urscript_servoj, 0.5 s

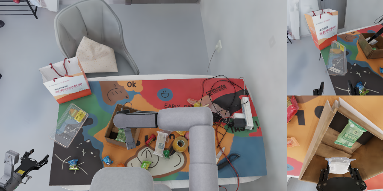R joints 90 7 -119 -85 -25 -11 54, 441 47 72, 33 7 -94, -19 98 1, 50. L joints 46 17 -59 -119 -12 24 -69, 253 434 167, 74 -29 -60, -38 -92 -2, 70. Camera 47 -30 1237, 42 -2 -91, -4 -100 1
servoj([1.5766, 0.1307, -2.0854, -1.4791, -0.4350, -0.1901, 0.9447]) # right
rq_move(74) # right
servoj([0.7943, 0.2976, -1.0301, -2.0758, -0.2086, 0.4272, -1.2096]) # left
rq_move(0) # left

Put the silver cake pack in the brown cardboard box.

servoj([1.4959, 0.1225, -2.0758, -1.4328, -0.4997, -0.1878, 0.9398]) # right
rq_move(84) # right
